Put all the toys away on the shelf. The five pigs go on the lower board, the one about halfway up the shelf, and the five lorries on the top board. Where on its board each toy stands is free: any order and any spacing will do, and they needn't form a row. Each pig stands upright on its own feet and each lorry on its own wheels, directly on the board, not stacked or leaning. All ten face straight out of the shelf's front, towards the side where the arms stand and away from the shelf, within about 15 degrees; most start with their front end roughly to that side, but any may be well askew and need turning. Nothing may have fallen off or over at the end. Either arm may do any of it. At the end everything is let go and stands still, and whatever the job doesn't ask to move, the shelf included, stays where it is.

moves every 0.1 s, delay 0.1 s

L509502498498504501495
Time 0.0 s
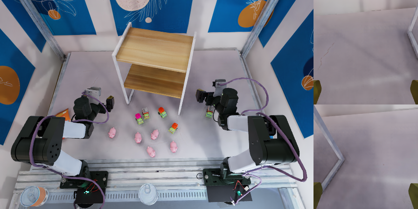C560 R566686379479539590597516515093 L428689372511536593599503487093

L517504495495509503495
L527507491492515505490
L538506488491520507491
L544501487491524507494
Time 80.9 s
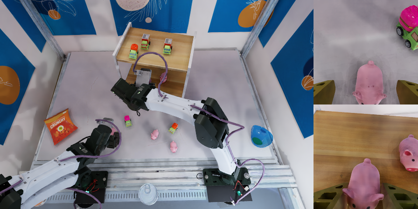C560 R490664374519549585598496480032 L443705328508572569599502486063

R497501520498494503500 L506504504500504498500
R495500513498494503500 L505502503500504498500
R493500510498494503500 L505503502499504499500
R493501510498494502500 L505503502499504499500
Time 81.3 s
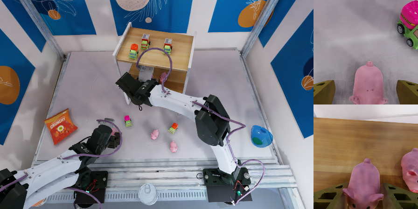C560 R492664379518549585598497481032 L443706329509572569599502485063

R494502511498495502500 L504504502499504499500
R495502512498496502500 L504504501499504499500
R495503513498496502500 L503504500499504500500
R494501513498495503500 L504504500499504500500
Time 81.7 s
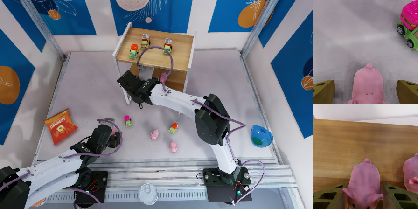C560 R492665382518550585598496481032 L443707329510572569599501485063

R492497512499495504500 L504503501499503499500
R491495509499495504500 L504503500499503500500
R491495507499495504500 L503502500498503500500
R490495505499495504500 L503502500499503500500
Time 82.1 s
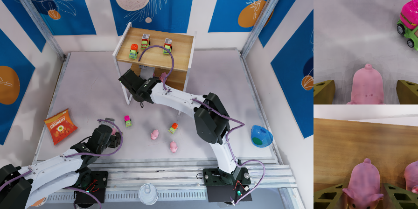C560 R493666384519550585598495482032 L444708329510572569599501484063

R490495505500495504500 L503502499498503500500
R490495505500496505500 L503502500498503500500
R491496504500496504500 L503501500499503499500
R494496503500498503500 L502500500
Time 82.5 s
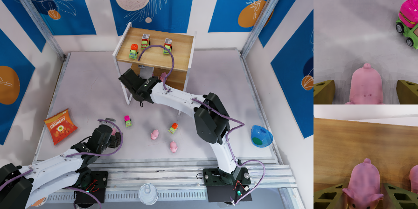C560 R492666384516551585599497484032 L444708329511573568599501483063

R497497502 L502499501
R499498501
hold
hold
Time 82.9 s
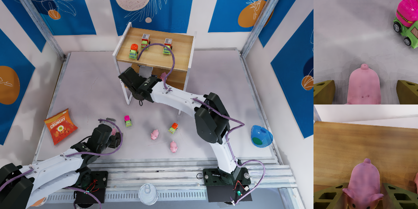C560 R490665385513551585599499486032 L444708329512573567598501481063

hold
hold
R501501500500500500521 L499500499500499500495
R501501500500500500521 L499500499500499500495
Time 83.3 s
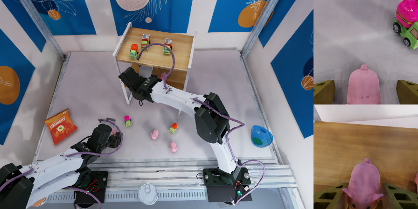C560 R490665385513551585599499486036 L445708329513573568598500481062

R501501500500500500513 L499500499500499500490
L499500499500499501490
L499501499499499501490
R501501499 L499501499499499501490
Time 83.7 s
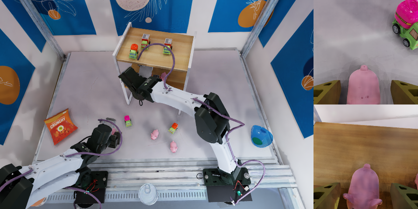C560 R490665385513551585599499486052 L445708329513572568598500481049

R501501499 L498501500499499501490
R501502499 L498501500499499501490
R501502499 L498501500499499501490
R501502499 L499501499499499501490
